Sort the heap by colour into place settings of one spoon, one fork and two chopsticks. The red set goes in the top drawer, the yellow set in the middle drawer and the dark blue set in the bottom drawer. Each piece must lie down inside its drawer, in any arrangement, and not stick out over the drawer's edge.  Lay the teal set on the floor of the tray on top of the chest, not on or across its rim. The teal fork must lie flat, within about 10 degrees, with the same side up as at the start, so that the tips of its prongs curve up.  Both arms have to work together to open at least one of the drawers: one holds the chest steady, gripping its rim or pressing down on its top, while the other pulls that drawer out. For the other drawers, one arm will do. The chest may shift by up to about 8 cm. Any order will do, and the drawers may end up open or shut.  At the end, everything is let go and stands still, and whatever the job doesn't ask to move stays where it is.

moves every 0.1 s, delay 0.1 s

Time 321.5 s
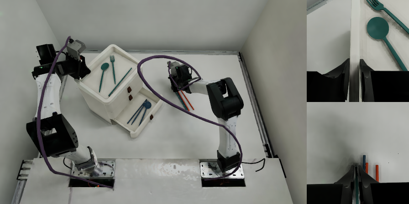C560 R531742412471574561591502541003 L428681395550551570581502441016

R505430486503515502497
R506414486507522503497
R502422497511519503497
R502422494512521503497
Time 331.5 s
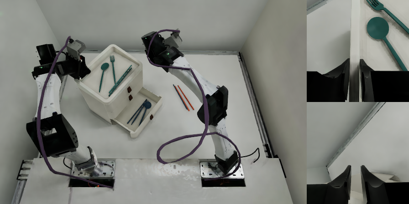C560 R501674423506549587562566458015 L428681395550551570581502441016

R519514499497479491500
R512507496498481493500
R510512496497480492500
R509516496497478491500
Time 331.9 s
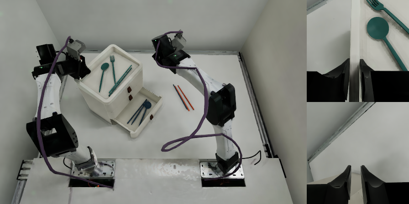C560 R508683425501554584573557462015 L428681395550551570581502441016

R509513494497481493500
R510518493496479491500
R513518495497478491500
R510511495498482493500
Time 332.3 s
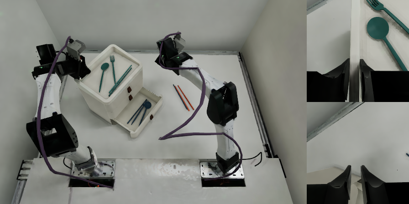C560 R510693424494559580583547472015 L428681395550551570581502441016

R512517494497480491500
R512518495496478491500
R509516494497481493500
R512524494495480491500
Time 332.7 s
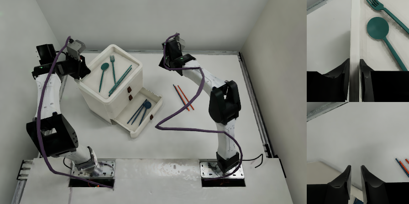C560 R514700424487563576591538483015 L428681395550551570581502441016

R514531494494479489500
R509527494495482491500
R512538494493480489500
R513548494492479488500
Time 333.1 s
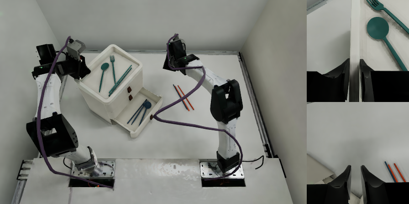C560 R518704424483567573596529496015 L428681395550551570581502441016

R510544493492482490500
R514550492491481488500
R514547492491480488500
R511539491492481490500
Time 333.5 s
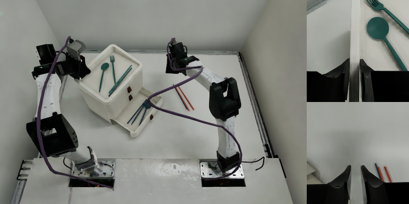C560 R522714424481572567598519508015 L428681395550551570581502441016

R511540491491482491500
R511536491492484492500
R510534490492485492500
R509530490492486493500
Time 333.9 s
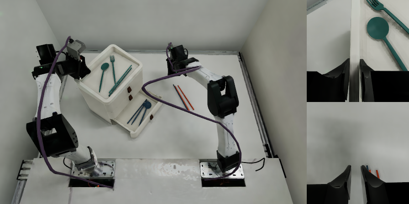C560 R525724424479577561597510521015 L428681395550551570581502441016

R507524490493489495500
R506521490493490496500
R506517492494491497500
R505515492494492498500
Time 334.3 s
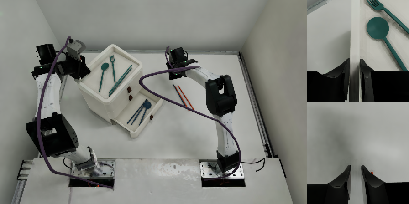C560 R527730423480580557596504529015 L428681395550551570581502441016

R506515492494492498500
R505515493494493498500
R505514493494493498500
R503511493495494499500
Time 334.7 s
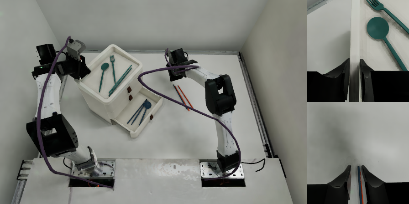C560 R529733423480581555594501533015 L428681395550551570581502441016

R502508493495495500500
R501505493495496501500
R501505493495497502500
R501505493495497502500
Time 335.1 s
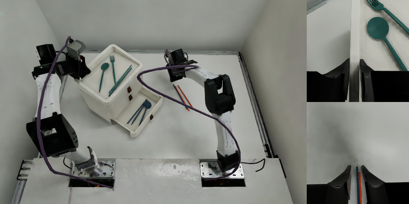C560 R529734423480582554594499535015 L428681395550551570581502441016

R501506493495497502500
R501505493496498501500
R500504495497499501500
R499502496
